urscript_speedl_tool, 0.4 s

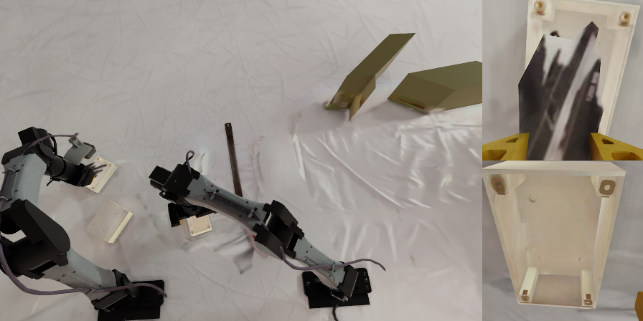R -141 817 163, -1 99 -16, 94 6 32, 93. L -521 811 294, -1 98 17, 94 7 -34, 33. Camera 886, 0 92 39, 100 0 0

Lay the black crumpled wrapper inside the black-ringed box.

speedl(in_tool([-0.008, -0.001, 0.046, -0.04, -0.06, 0.01]), a=5) # right
rq_move(0) # right
speedl(in_tool([0.001, 0.002, 0.020, 0.00, 0.00, 0.00]), a=5) # left
rq_move(216) # left
